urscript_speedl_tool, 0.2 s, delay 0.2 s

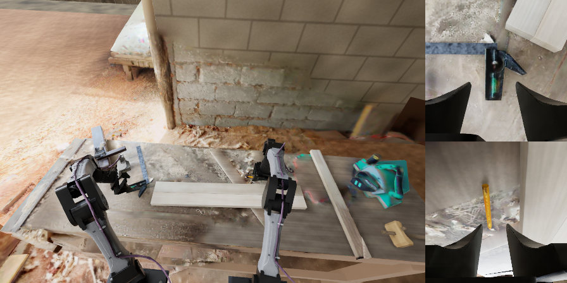R 254 868 522, -1 100 -3, -20 -3 -98, 39. L -395 831 457, 69 64 33, 43 0 -90, 74. Camera 894, 2 75 67, 100 -3 0

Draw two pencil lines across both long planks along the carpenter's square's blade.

speedl(in_tool([-0.002, 0.000, 0.016, -0.02, 0.01, 0.01]), a=5) # right
rq_move(138) # right
speedl(in_tool([0.000, 0.000, 0.000, 0.00, 0.00, 0.00]), a=5) # left
rq_move(38) # left
